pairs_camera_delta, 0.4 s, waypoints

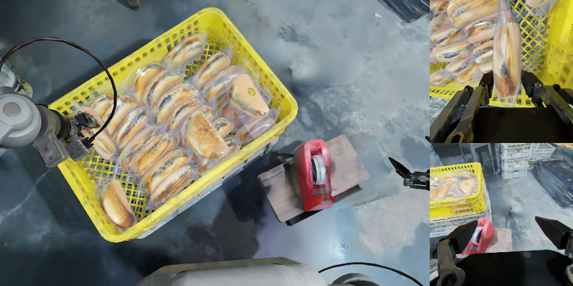R 443 10 824, -38 -56 74, 88 -46 10, 101. L -321 -33 932, 15 2 99, -85 52 12, 44. Camera 1334, 0 -24 -97

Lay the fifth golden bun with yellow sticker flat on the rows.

L: position x=+19 y=-20 z=+4 rotation rx=+9.1 ry=+20.9 rz=-9.2 grip=-2
